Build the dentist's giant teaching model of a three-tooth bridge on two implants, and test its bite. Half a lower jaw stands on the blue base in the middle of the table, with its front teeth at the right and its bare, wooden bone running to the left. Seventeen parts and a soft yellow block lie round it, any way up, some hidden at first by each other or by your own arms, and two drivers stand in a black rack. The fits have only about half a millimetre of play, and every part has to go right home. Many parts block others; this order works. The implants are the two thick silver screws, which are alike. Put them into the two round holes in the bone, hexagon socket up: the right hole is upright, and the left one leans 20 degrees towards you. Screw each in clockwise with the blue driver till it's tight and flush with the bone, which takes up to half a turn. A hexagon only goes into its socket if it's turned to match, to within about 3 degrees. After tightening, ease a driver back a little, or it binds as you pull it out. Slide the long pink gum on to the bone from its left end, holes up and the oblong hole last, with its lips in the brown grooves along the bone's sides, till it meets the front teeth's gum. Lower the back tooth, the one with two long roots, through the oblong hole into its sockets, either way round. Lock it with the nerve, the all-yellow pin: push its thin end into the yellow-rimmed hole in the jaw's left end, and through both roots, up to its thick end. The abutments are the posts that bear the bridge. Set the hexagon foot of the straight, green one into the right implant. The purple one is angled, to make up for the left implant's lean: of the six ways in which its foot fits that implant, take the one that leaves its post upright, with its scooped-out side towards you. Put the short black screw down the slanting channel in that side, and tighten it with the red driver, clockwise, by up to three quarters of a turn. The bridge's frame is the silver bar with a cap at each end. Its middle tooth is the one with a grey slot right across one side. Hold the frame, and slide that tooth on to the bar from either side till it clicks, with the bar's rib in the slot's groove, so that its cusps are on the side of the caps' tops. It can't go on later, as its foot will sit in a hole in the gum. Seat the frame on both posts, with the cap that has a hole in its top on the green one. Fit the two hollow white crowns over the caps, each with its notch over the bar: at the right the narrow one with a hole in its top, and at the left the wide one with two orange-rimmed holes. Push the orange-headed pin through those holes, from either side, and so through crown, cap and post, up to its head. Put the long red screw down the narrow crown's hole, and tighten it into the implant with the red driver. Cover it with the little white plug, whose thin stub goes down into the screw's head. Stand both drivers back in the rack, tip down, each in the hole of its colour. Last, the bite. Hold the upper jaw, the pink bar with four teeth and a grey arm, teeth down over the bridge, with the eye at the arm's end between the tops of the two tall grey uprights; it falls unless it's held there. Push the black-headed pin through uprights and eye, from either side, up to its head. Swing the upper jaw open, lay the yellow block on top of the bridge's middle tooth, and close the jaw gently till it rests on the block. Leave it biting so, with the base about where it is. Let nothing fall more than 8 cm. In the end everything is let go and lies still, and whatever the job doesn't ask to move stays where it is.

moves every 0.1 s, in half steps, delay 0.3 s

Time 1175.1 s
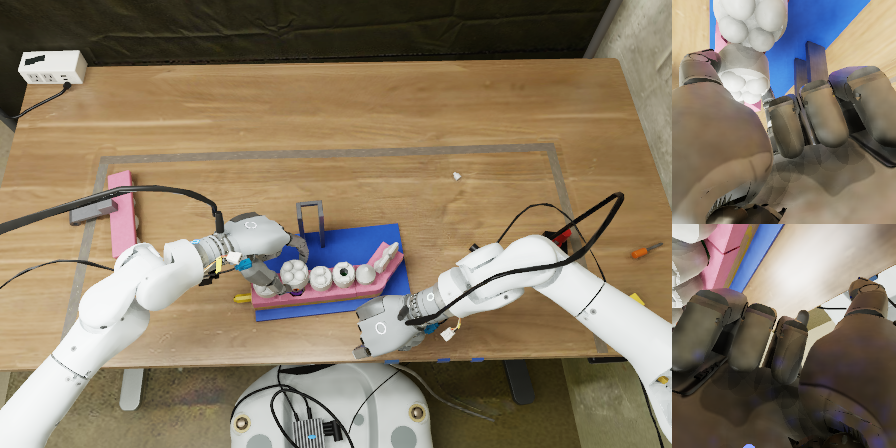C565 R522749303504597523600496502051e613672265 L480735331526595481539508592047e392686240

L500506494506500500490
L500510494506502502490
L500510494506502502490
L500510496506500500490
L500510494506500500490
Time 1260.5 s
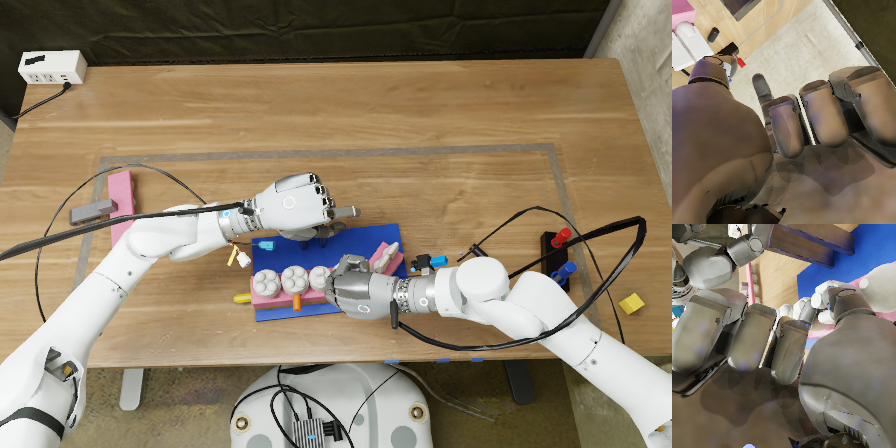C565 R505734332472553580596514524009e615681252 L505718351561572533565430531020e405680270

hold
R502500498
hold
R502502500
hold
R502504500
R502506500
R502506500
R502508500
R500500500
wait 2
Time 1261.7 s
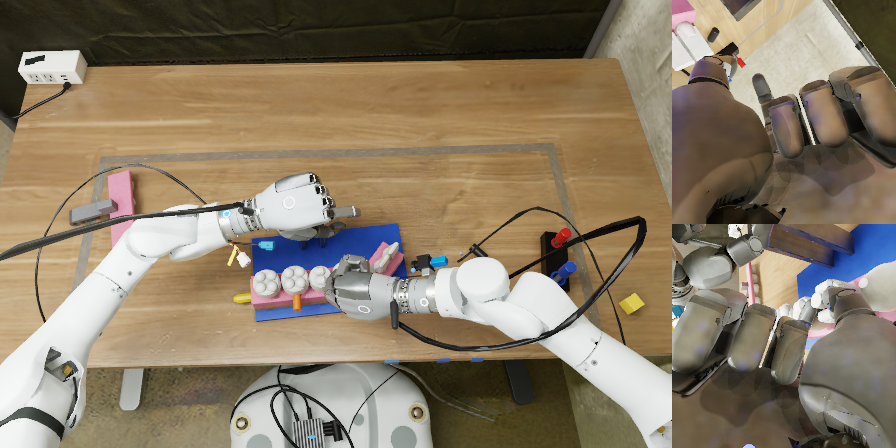C565 R505734332472553580596514524009e615681252 L505718351561572533565430531020e405680270

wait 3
R502500500
hold
hold
R502500500500500500518
R502500500500500500518
R502500500500500500510
R508508502
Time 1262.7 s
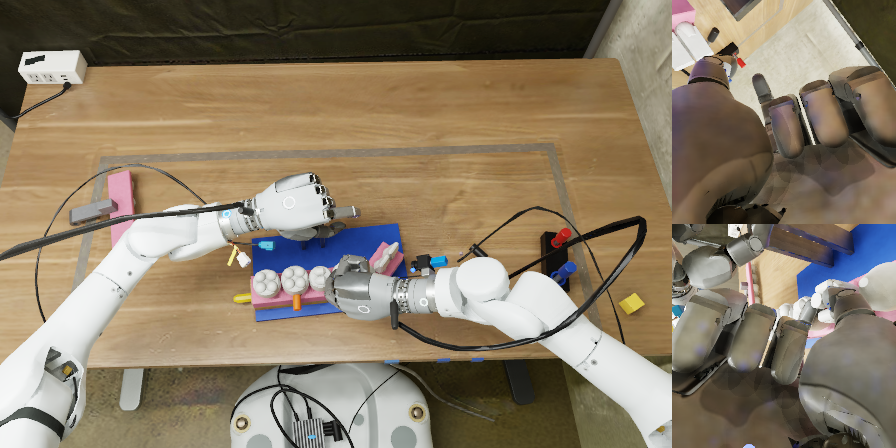C565 R505734332472553580596514524009e615681252 L505718351561572533565430531020e405680270

R508508502
R508508502
R508508502
R508508502
R508508502
R508504502
R508498502
R506490502
R504482502
R502468504
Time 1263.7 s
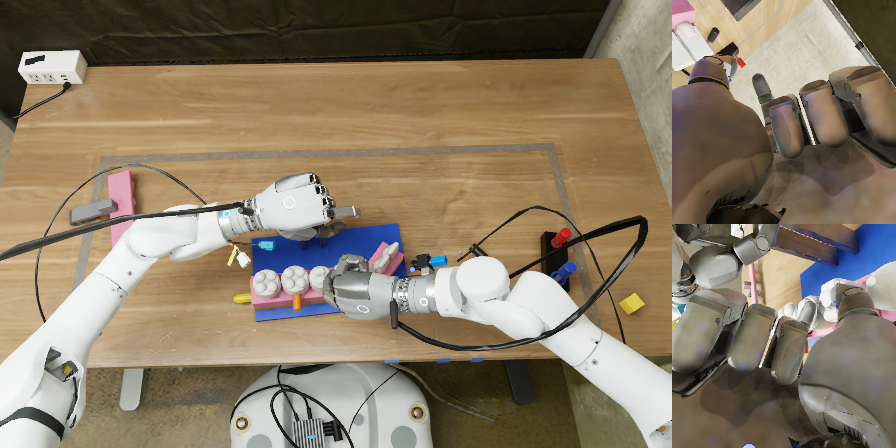C565 R504733331472553580596515524020e615680252 L505718351561572533565430531020e405680270

R500456504
R500468506
R500484506
R500496504
R500496504
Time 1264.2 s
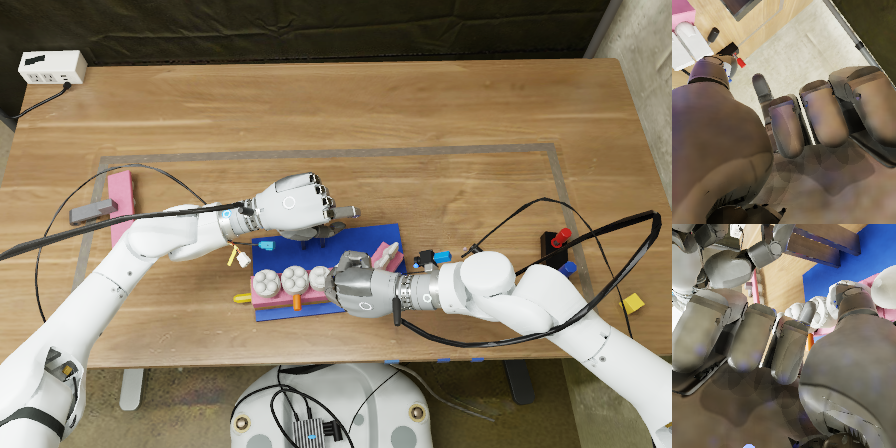C565 R505728331473554580596514524020e616678253 L505718351561572533565430531020e405680270

R500496502
hold
R500496502
R498496502
R498496502
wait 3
R502480502500504504500
R506464502498508508500
R520470505491520518500
R532484506487530525500
R546500502480536529500
R554506501476540533500
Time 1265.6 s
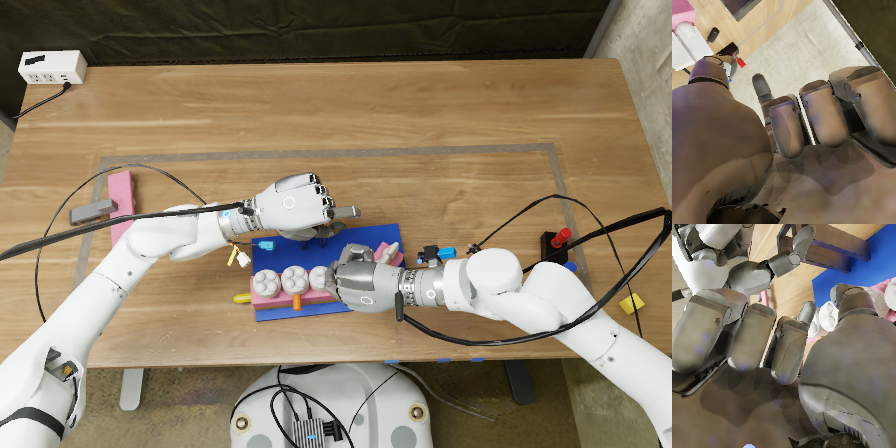C565 R505721332474553580596519519020e617677251 L505718351561572533565430531020e405680270

R560512501476542535514
R562520497476542535514e503520410
R566526496474542535507e493532407
R568522500474544537500
R572524502476544537500
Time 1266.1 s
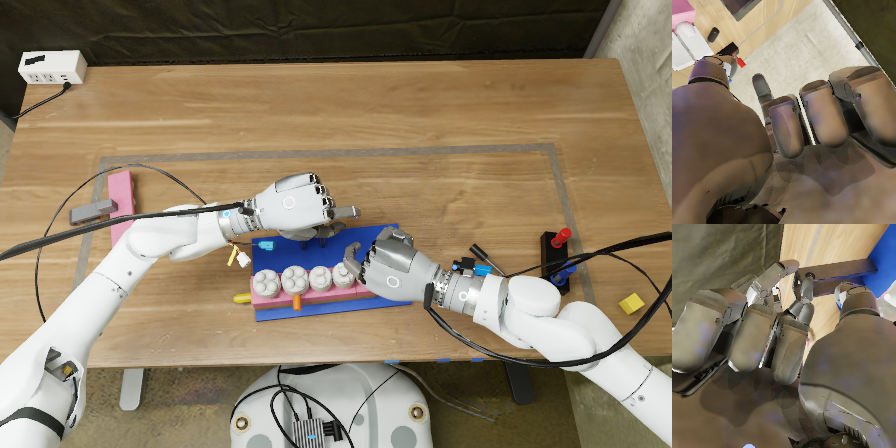C565 R516717335483559579586548482030e622674235 L505718351561572533565430531021e405680270

R570524502476542537500
R572528504476542537500
R574526508478544537500
R572530508478544537500
R570530508478544539500
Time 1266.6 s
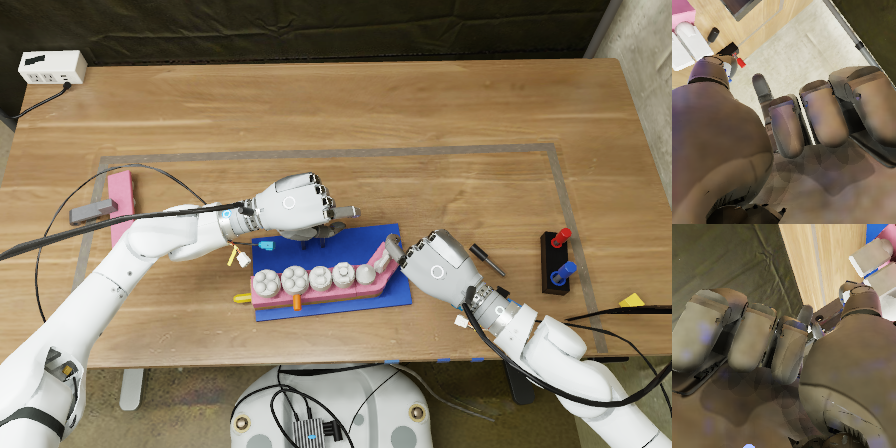C565 R531719337489569572556564447034e619681216 L505718351561572533565430531021e405680270

R570532508478542539500
R570532510478542537500
R567534512478544537500
R563534513478544537500
R555534513480542539500
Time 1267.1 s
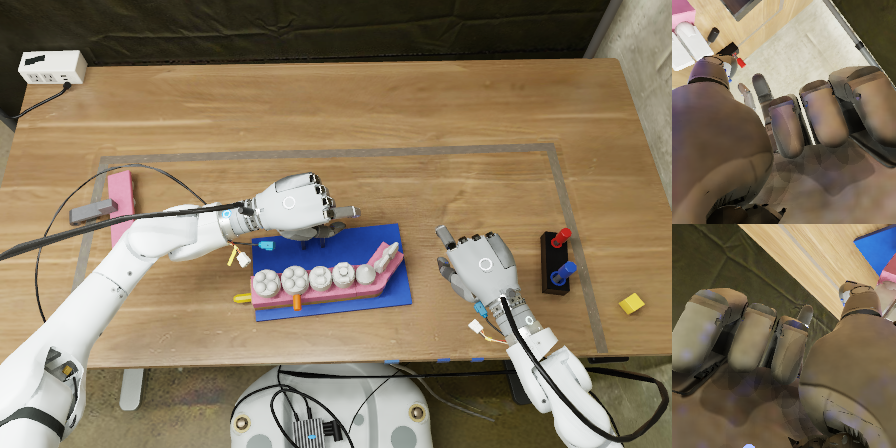C565 R549725340489579561508562422034e609690202 L505718351561572533565430531021e405680270

R553532515482542539500
R549536517480542537500
R545536518480542537500
R535532520482540537500
R531532522482540537500
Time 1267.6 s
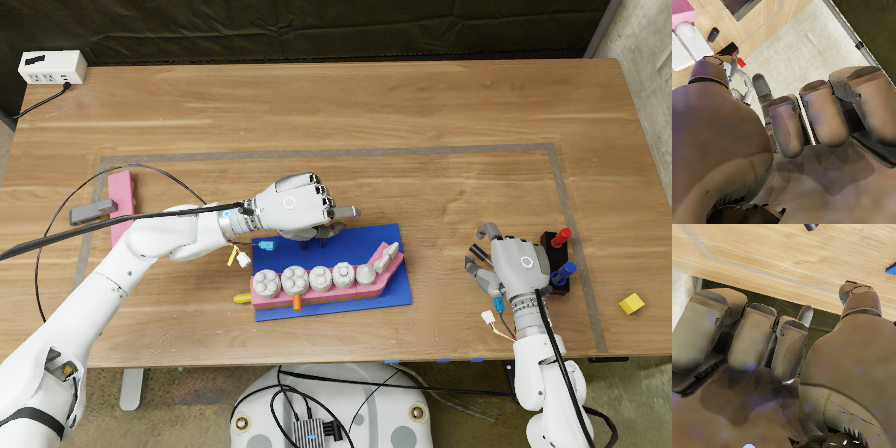C565 R567735343483586549453536419034e594700197 L505718351561572533565430531021e405680270

R521528519486534531500
R513522519489528527500
R499530518493514516500
R489536521
R489526511
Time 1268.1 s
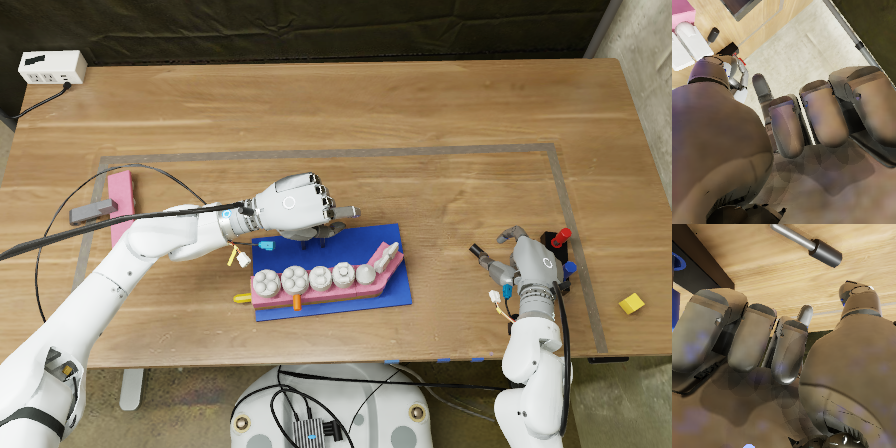C565 R577745347472587542422505438034e580709203 L505718351561572533565430531021e405680270

R496510504
hold
hold
hold
R498510504502492500500
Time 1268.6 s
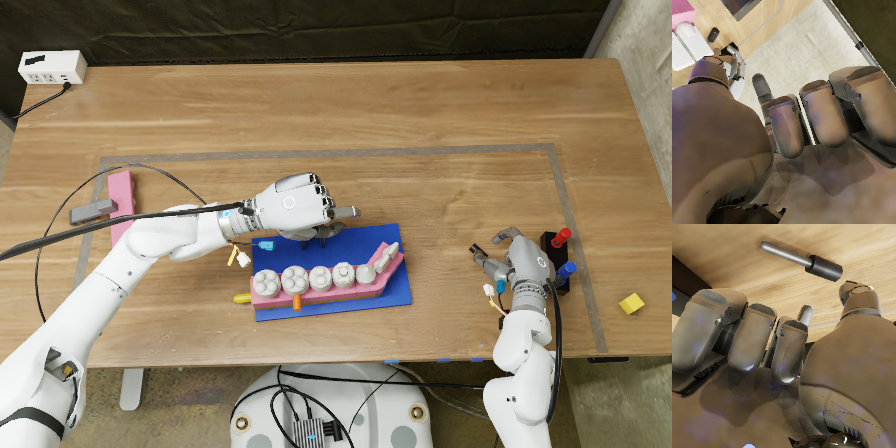C565 R576750350470586541419500441034e577711207 L505718351561572533565430531021e405680270

R494520508500484500500
R502530506498484498500
R502534508500486498500
R500532508500492498500
R500532508
R494524508
R492520508
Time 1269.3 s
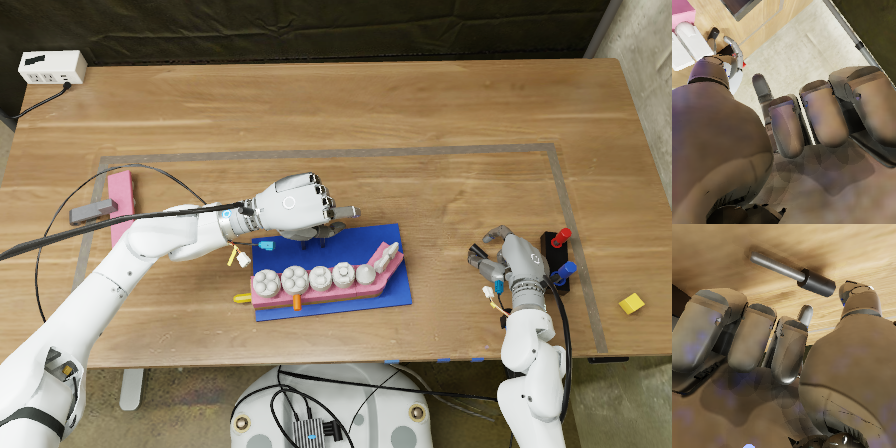C565 R574756352465586538427500432034e580710208 L505718351561572533565430531021e405680270

R494510504
hold
R498502500500500500465
R498502500500500500465
R498502500500500500490
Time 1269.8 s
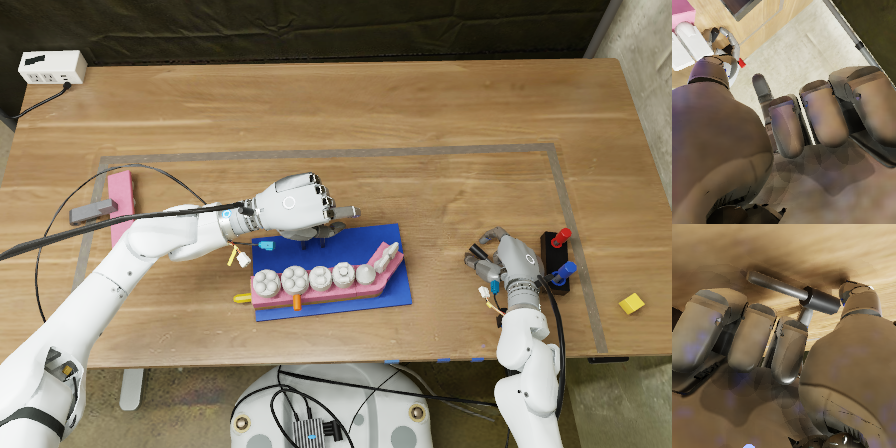C565 R573760353465586538427501431034e580711210 L505718351561572533565430531021e405680270

R500502500500500500491
R500502500500500500491
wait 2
R500496498
R500492498
R498482500
R500474500
R502460500
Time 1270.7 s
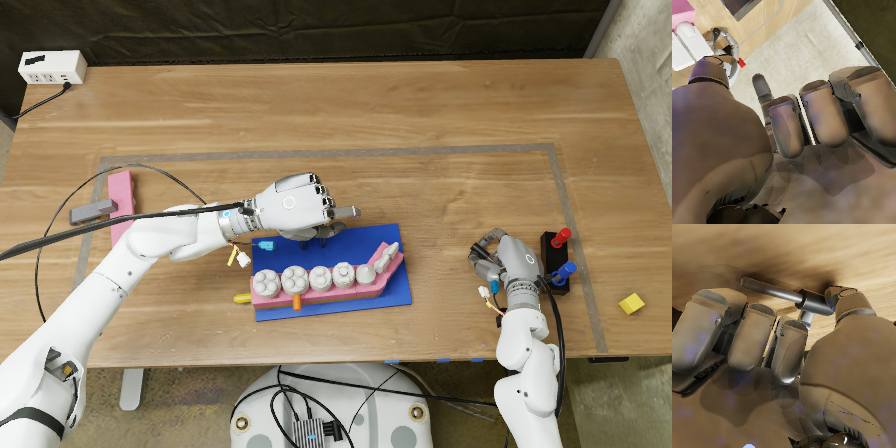C565 R573760353465586538427501431013e580711210 L505718351561572533565430531021e405680270

R504452498
R504468500
R504488500
R504500498
hold
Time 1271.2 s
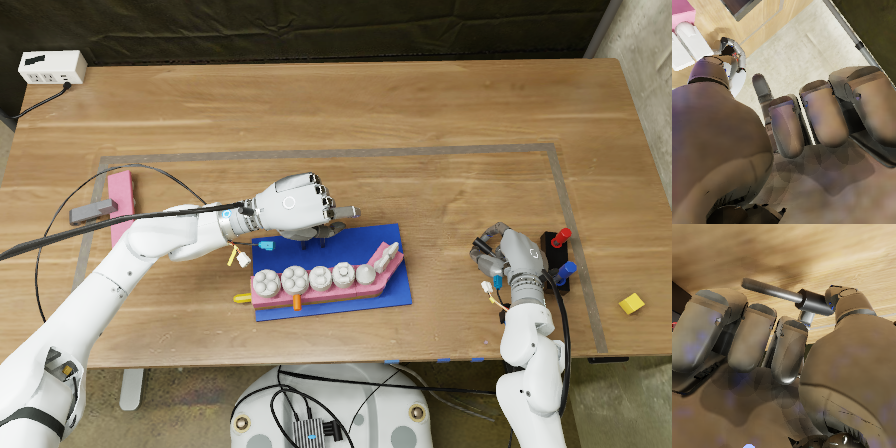C565 R573752353465586538427500431013e581710209 L505718351561572533565430531021e405680270

hold
hold
hold
hold
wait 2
R488490495495494510491 L494488494486498501500
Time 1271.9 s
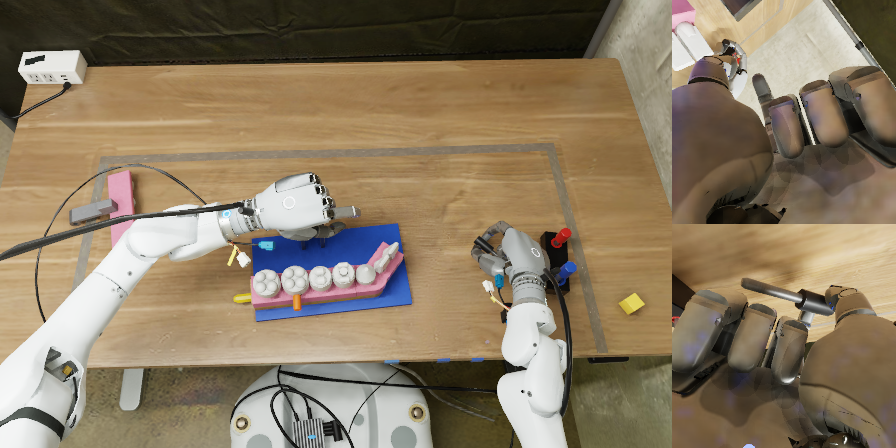C565 R573752353465586538427501431013e581710209 L505718351561572533565430531021e405680269

R477480489493488520491 L487474487474496503500
R465462486491484528491 L473448481464496504500
R455456480488482531491 L463430474458496504500
R439438475488478537491 L448408467452496505512
R427426472488474543491 L440396461446496507512
R420418470488474543491 L436394455443496509506
R418418470486476543491 L441398449443496511500
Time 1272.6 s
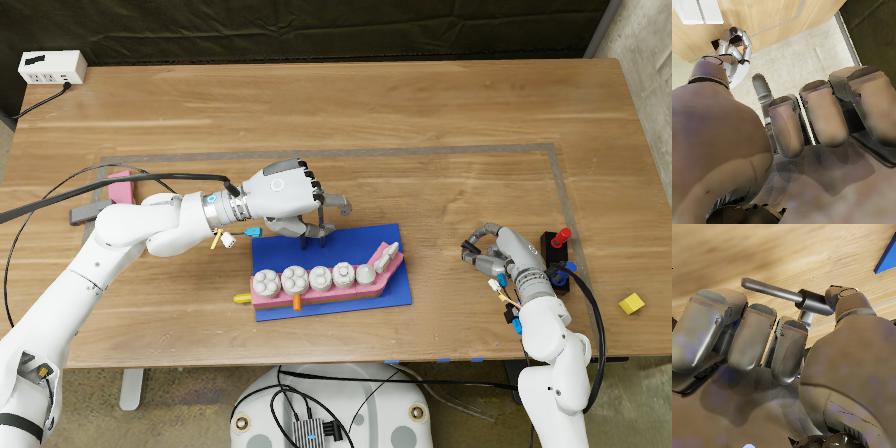C565 R563745348442578523440478423013e584709210 L500707345560580510564446555023e398675267

R414416469488476543491 L455422444445496511500
R412416469488476541491 L467436442447496509500
R412418467488478541491 L487468445454496508500
R408416467488478541491 L499486450462496508500
R406418467488476541491e488508535 L514514459478500505500
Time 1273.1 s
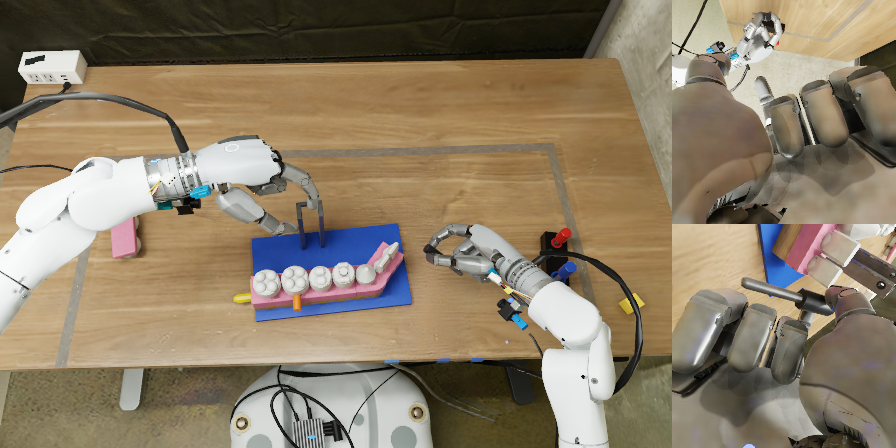C565 R541727338413550496474448419013e584710215 L487681333557576469562485577031e385659260

R404416467488474543491e488506535 L524530469494502502500
R406422463486472543491 L517524481
R406422463484472545491 L509512488
R412426467486474545491 L502502498
R419432472486476543491e470506528
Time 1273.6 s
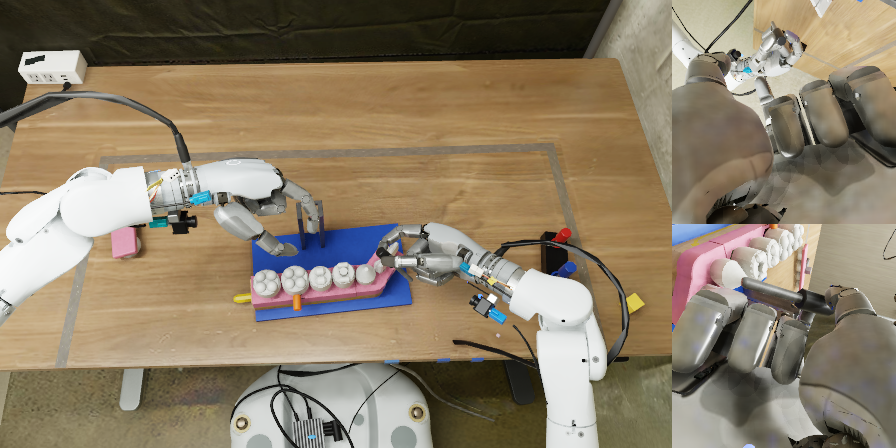C565 R520708329405516474509436424013e581712221 L488680325555570455561504580031e381654256

R435448479486478539491e483502523
R449464483488480531491
R463474488491486524491 Le502512496
R470476490495488520491 Le502514496
R484486495497494512491e502500508
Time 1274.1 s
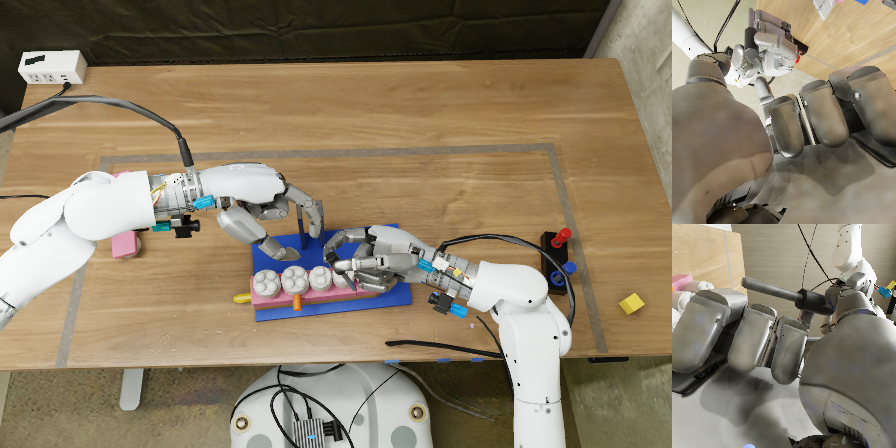C565 R499691320416473453552438441013e573714229 L489681324555570454561504579031e381655256

R494494500e510498505
hold
hold
hold
hold
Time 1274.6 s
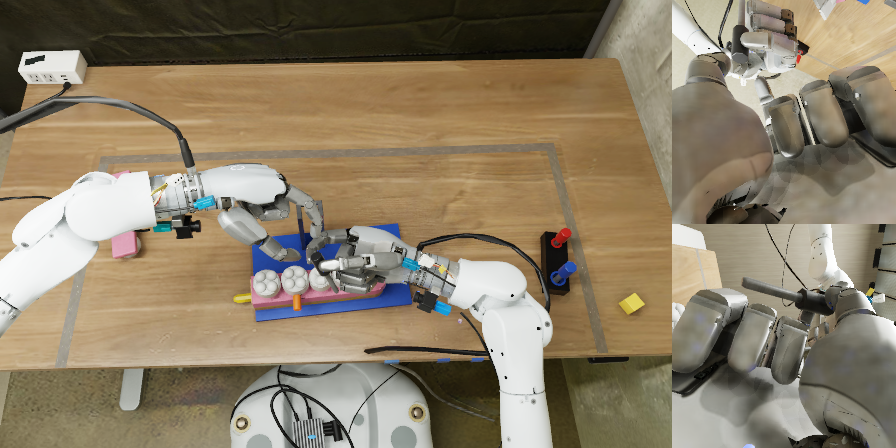C565 R494687318423463449563443447013e570714231 L489681323555570454561505579031e382657255

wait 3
L508512492502500504500
L517520487
L515514485
L513514487
L513516489
L511516489
L511514489500500502500
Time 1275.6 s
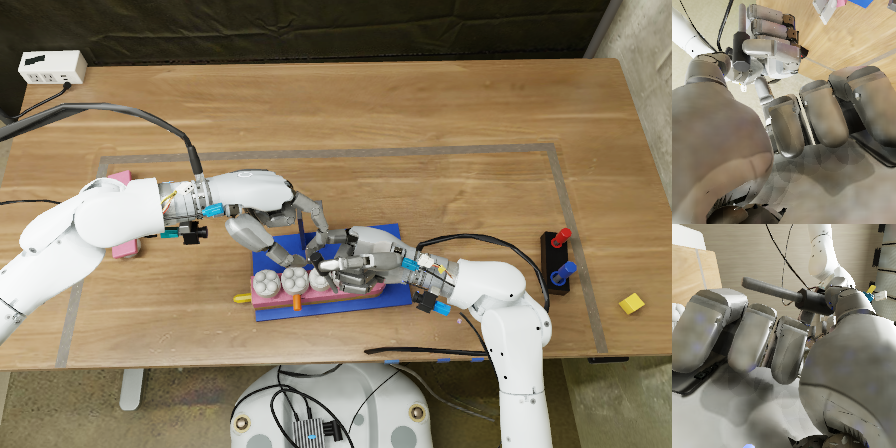C565 R494687318423462449563443447013e570714231 L491684322553571454561505579031e382657255

L508510492
L507508490
L506510492
L509512490e504516496
L506508494e504514498
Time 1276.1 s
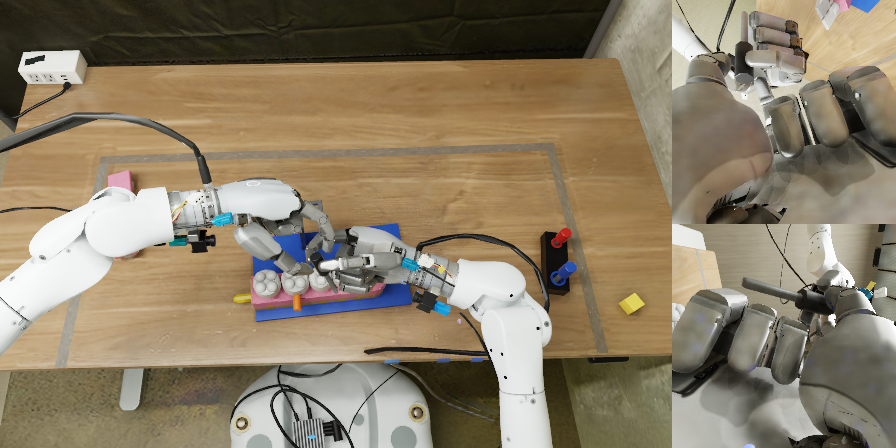C565 R494687318423462449563443447013e570714231 L493687320553572455561505579031e382658254

L504502494
L502500498500500500467
L500498498500500500467
L500498500500500500489
L500498500500500498489
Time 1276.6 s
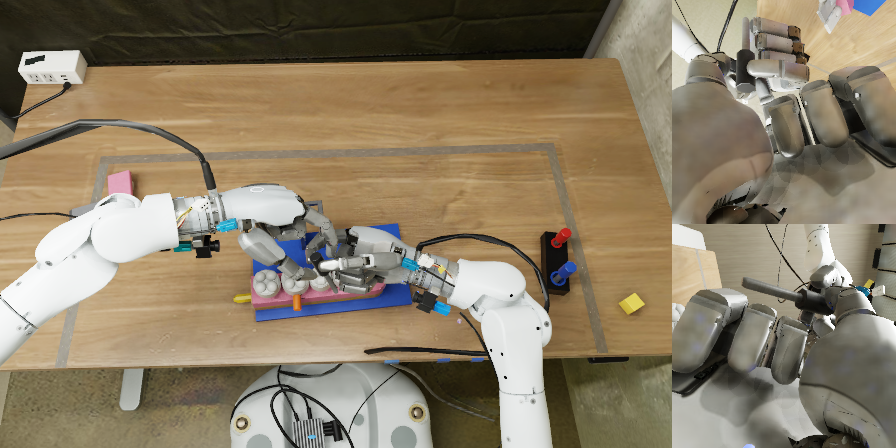C565 R494687318423462449563443447013e570714231 L494689319553572454561506579022e382660254

L500498500500500498489
hold
hold
hold
hold
hold
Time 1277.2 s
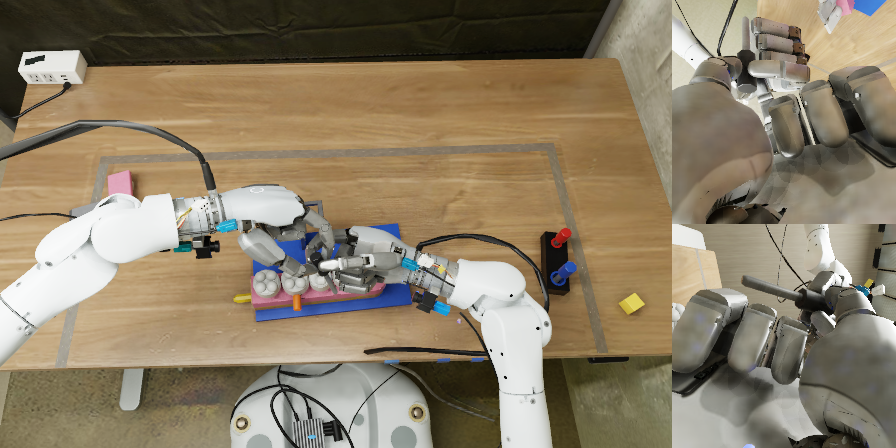C565 R494687318423462449563443447013e570714231 L494689319553572454561505579014e382660254

hold
R500500500500500500522
R500500500500500500522
R500500500500500500514
Re510498501
R506504504e516496505
R512510509 L500500500
R521514515
R529512520
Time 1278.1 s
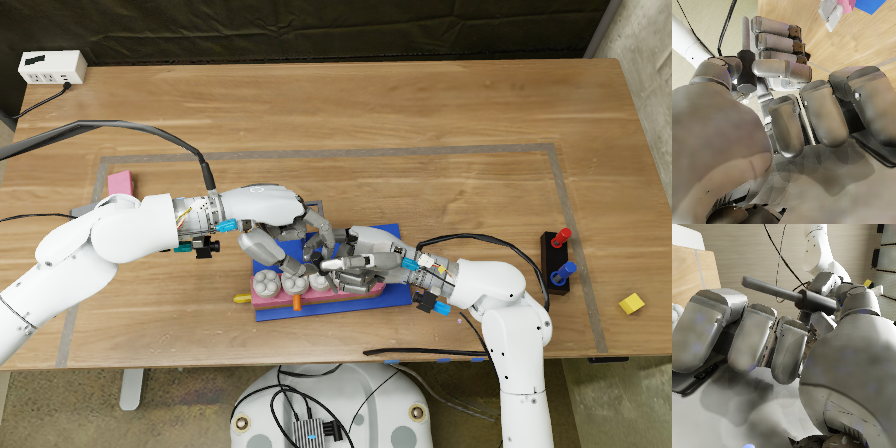C565 R494687318423462449563443447028e571714231 L495688319553571454561505579014e382660254

R537516528
R540518530e541486522
R535506520512498495500e553482529
R530502510523494487500
R530488502533488486500 L500504506492494502490
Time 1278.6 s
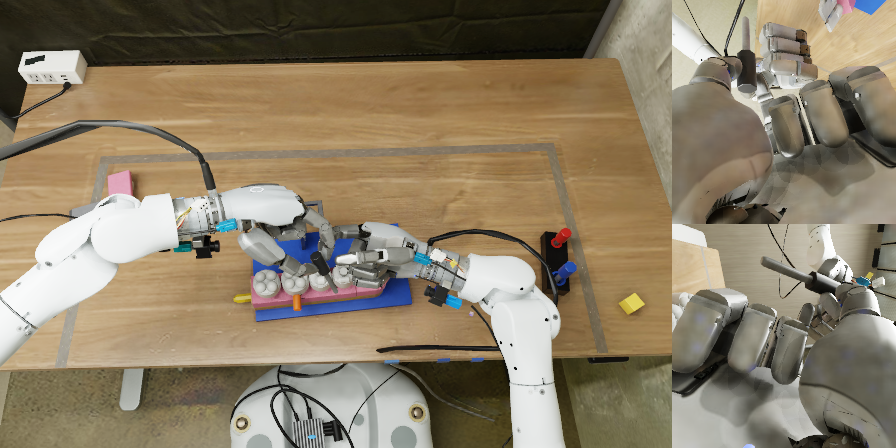C565 R500690322423462448564443447028e575713234 L495688319553571454561505579014e382660254

R534486504541488484500 L499508512482486501490
R538484504549488483500e563458551 L499514520474478501490
R540484504553486481500e569450554 L499518526470474500490
R540490502555484479500 L496524530464472500490e502512492
R536486500555482481500 L496526532462470500490e504516496
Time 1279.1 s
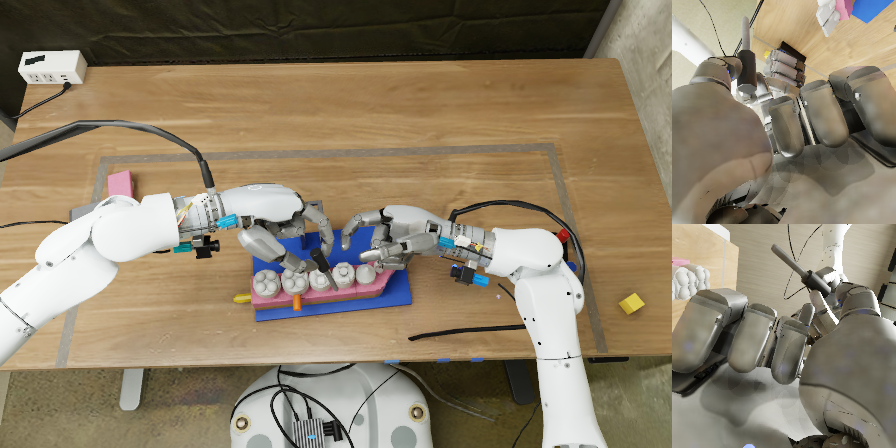C565 R509689323425486435563453438028e586708243 L494689321556567452555512583014e382660253

R532484502555484483500e539452548 L499522526468472498490
R530482502557484483500e544446544 L501516522472476499490
R528488499555482481500 L499512516478482501490
R524490497555482483500 L499506512484486501490
R520488499555482485500 L502498506492494500490
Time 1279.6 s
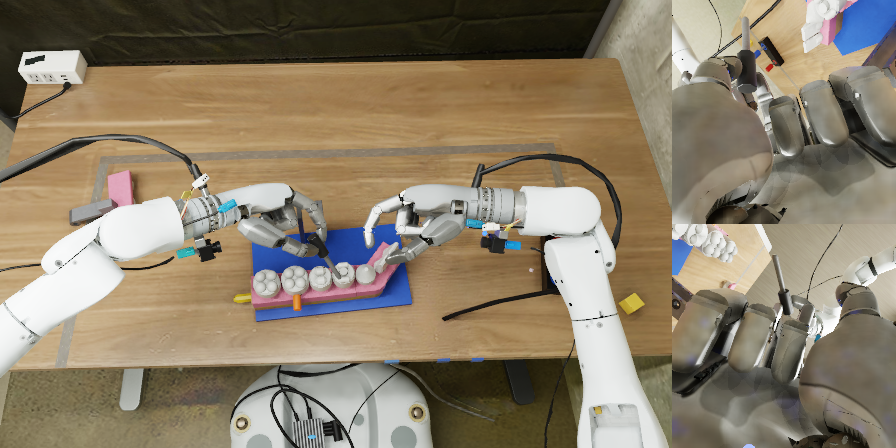C565 R518685322437532429567477429028e597697255 L494694329569552450533539586014e382661252

R518490497555482483500e536444530
R514490495555480483500
R512490495555480483500
R506492492555480483500
R504492492555480483500
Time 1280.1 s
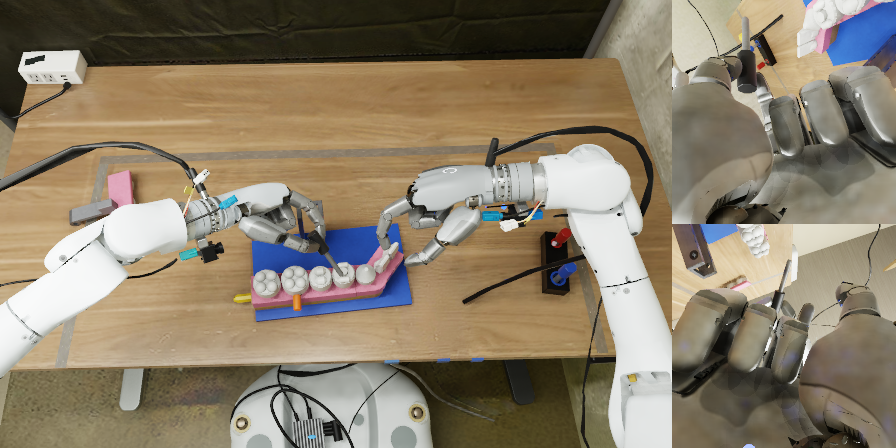C565 R523684321453569444576499435029e604686263 L494695330573547450526547584014e382661253

R503492490555478483500e521456515
R500494492555476483500e523452513
R498496492555476481500
R492498492553478481500
R487496489553476483500
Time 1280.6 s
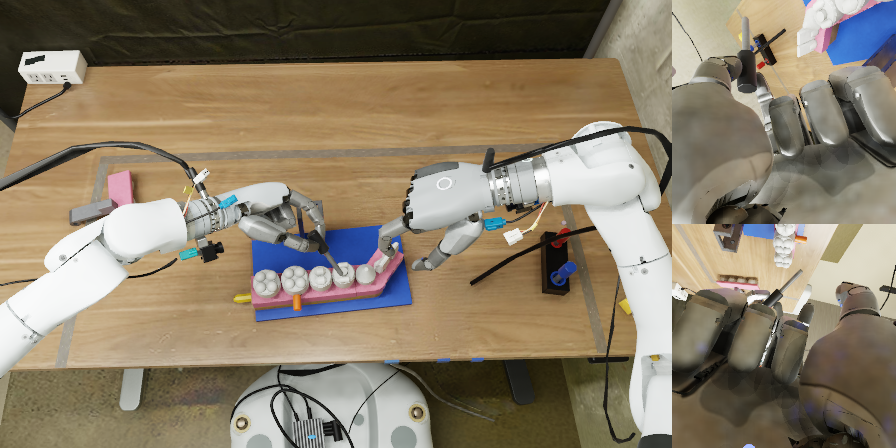C565 R525682318475595483589516457029e608677268 L494695330573547451526547584014e382661253

R484496491553476481500e512468509 Le502510496
R480498491553476481500e516464509 Le502510496
R484502491553476479500
R476504491551474479500 L500506498
R470504490551474477500 L498504500
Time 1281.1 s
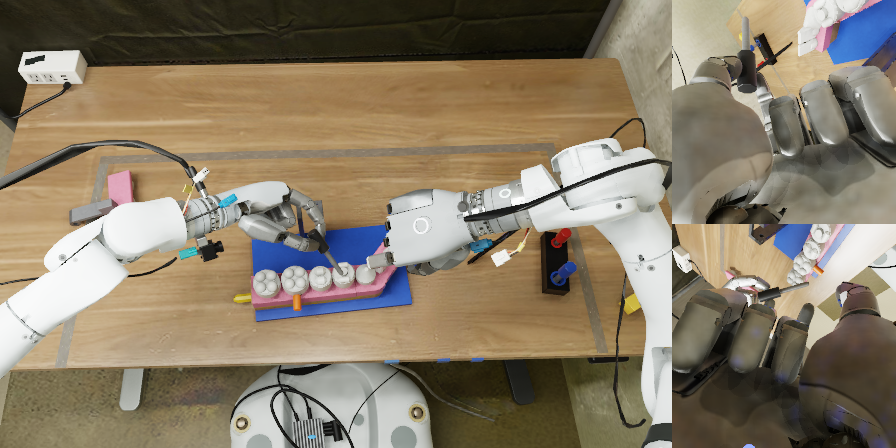C565 R523683317489597522597515482029e610672271 L494695331573547451527547584014e382662253

R464506492551474477500e493480522 L500502500
R460508492551474477500e495474524
R462510492552474473500
R456512492552474473500
R448514493550474473500
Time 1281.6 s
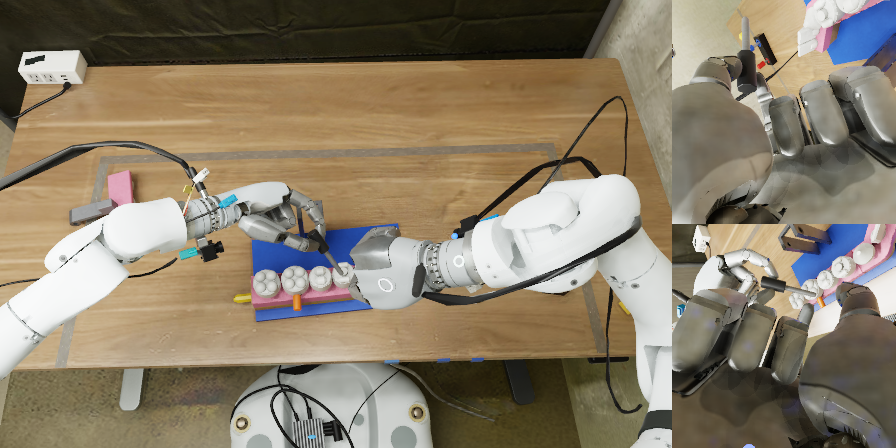C565 R517685316499575566600494508029e607668276 L494695331573547450527547584014e383662253

R444516493548474472500e459468554
R440518495546474470500e451456559
R442518497546476468500
R444518499539480474500
R450518499533482476500
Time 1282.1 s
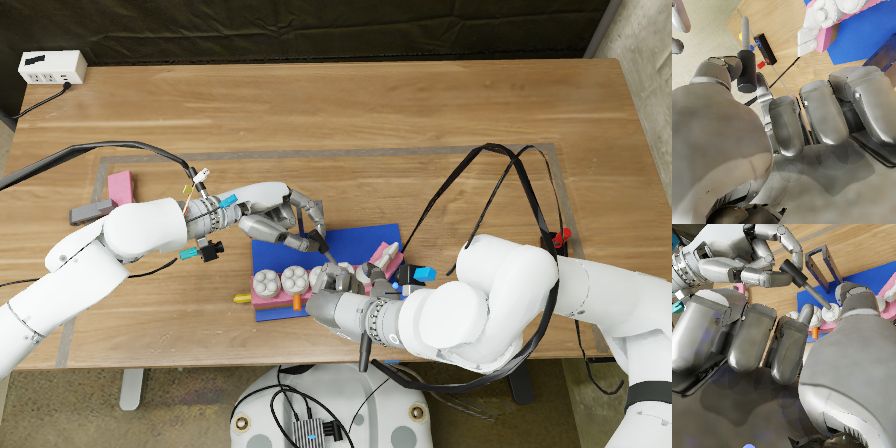C565 R506690316498539592591464518029e599664287 L494695331573547451526547584014e383662253

R473514519519490485500e472434533
R490506538506494492500
R500500534
R501498514
hold
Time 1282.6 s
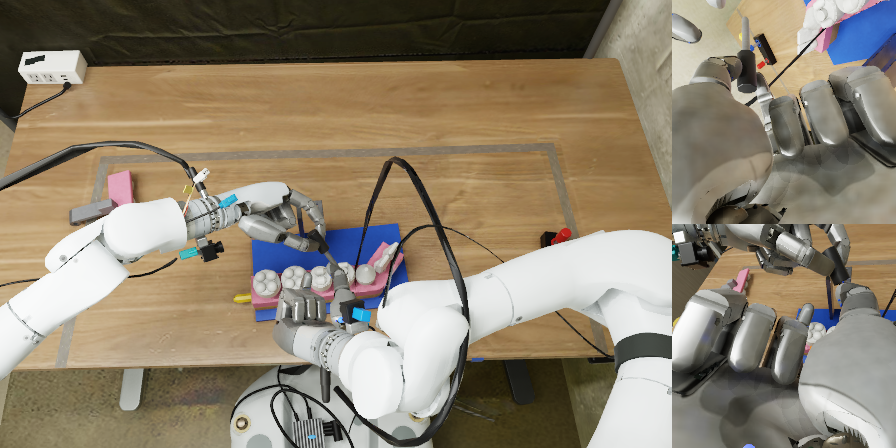C565 R494694318489515598581443517029e587651298 L494695331573547451526547584014e383662253

hold
R499502514
R499504528
R499502524
R499502518e510466503
R497504518e510456503
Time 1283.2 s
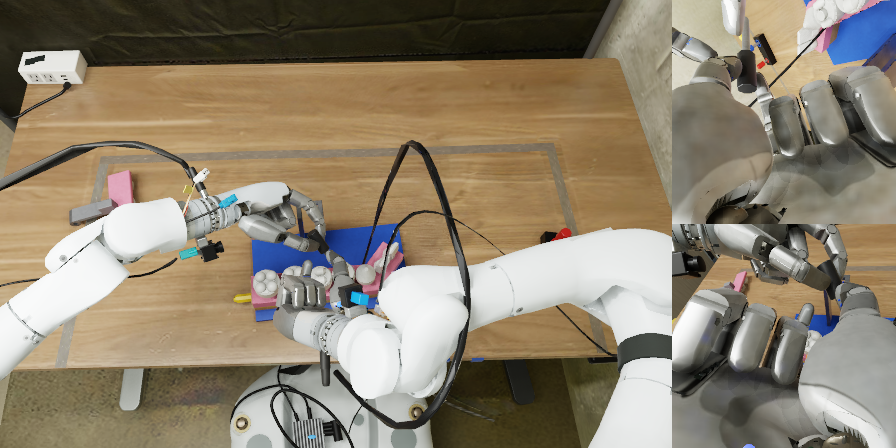C565 R494694323489514598580443517029e588650298 L494695331573547451526547584014e383662253

R503498522
R503500518
R501500512
R499500512e504470502
R499502514e506464502
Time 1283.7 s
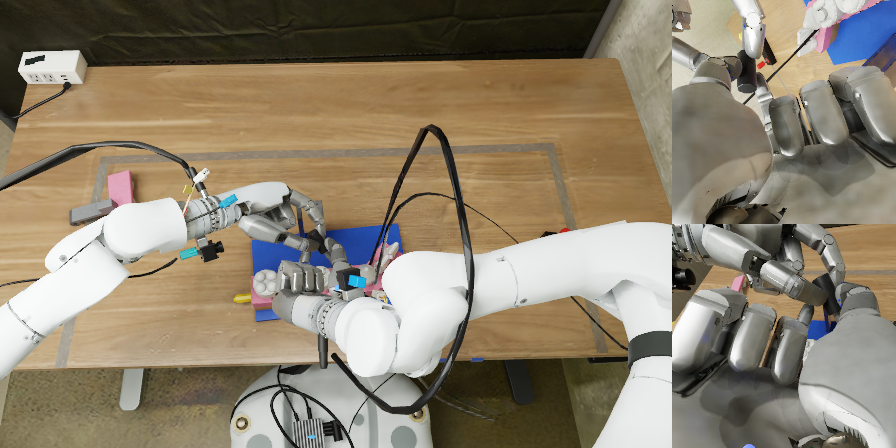C565 R494695328490514598580443517029e590646298 L494695331573547451526547584014e383662253

R503498518
R501498512
hold
R500502500500500500470
R500502500500500500470
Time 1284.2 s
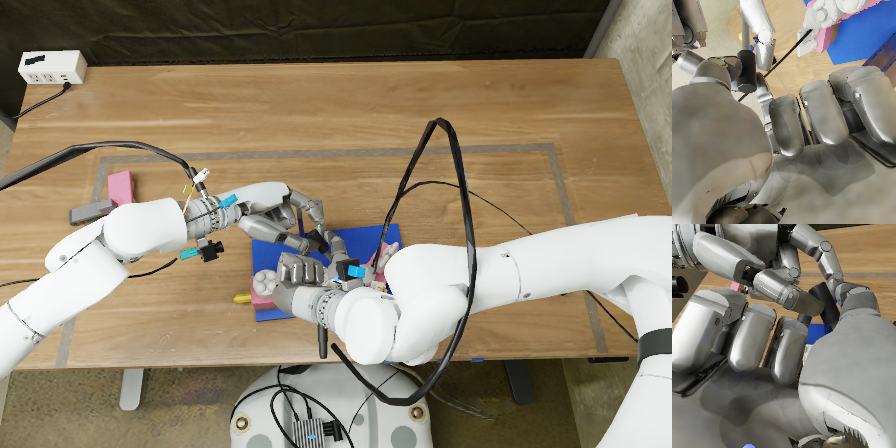C565 R493695331490514598580443517029e591642298 L494695331573547451526547584014e383662253

R500500500500500500489
R500500500500500500489
R500502498500500500489
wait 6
L498500500500500500520
L498500500500500500520
L500500500500500500513
Re500486502
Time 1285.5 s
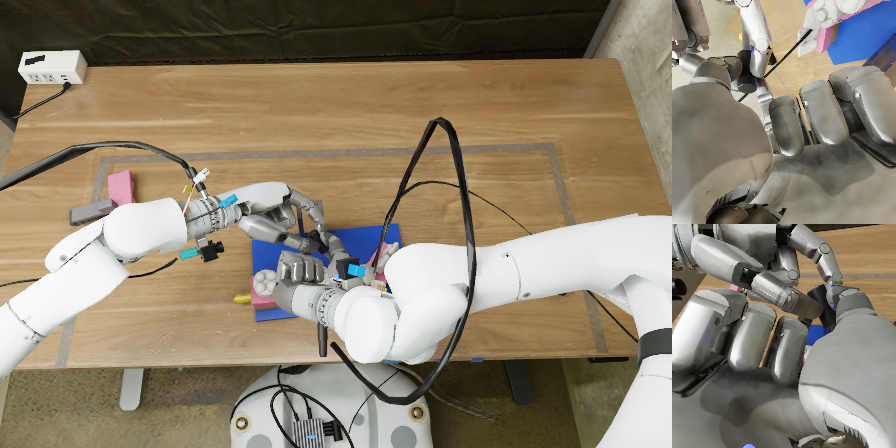C565 R494695331490514598581443516014e591641298 L494695331573547450526547584014e383662253

Re500482502 L494496504
R502496504 L488492507
R500496504 L477486515
R500496502 L471478522
L464474528
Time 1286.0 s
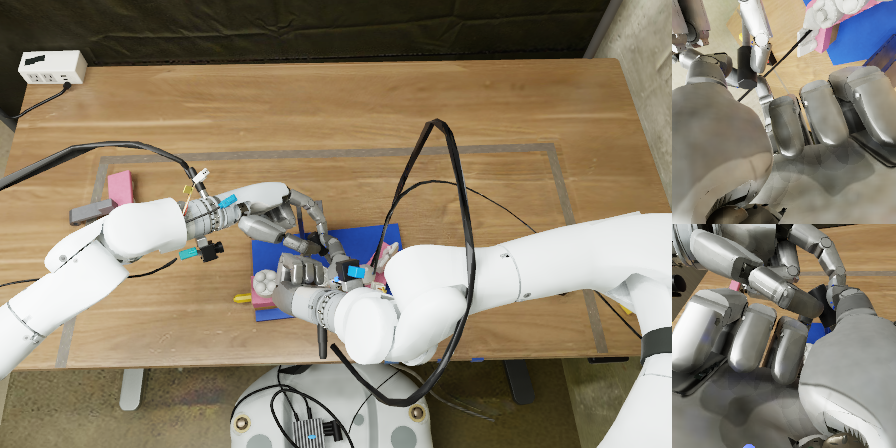C565 R494696331490515598580443517014e591640298 L493695331573547450527548584028e382662253

Re500480500 L460472530
Re500476500 L458490528505498512500
R502496504 L457508524509498524500
R502496504 L443518525512502537500
L430526530512502545500
